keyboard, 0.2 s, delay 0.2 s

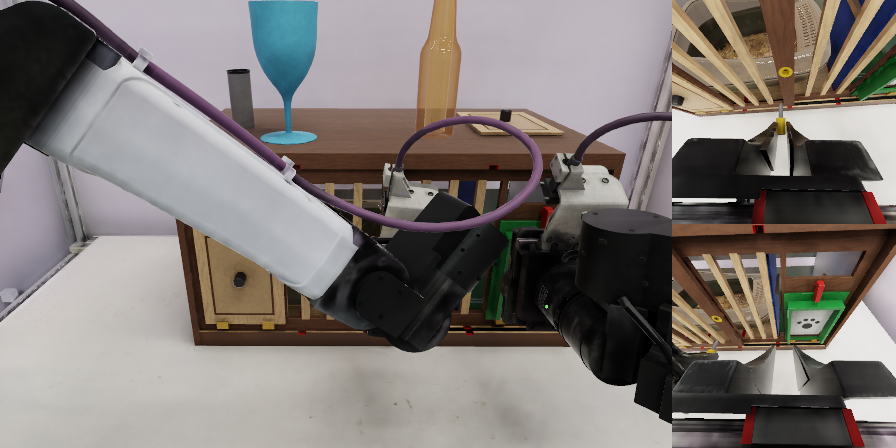R 213 269 455, 1 9 100, 100 0 -1, 28. L 58 312 468, 0 36 93, 99 11 -4, 14. Camera 425, 0 40 92, 100 0 0

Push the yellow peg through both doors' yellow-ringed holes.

L> a1 r1 w4 x14
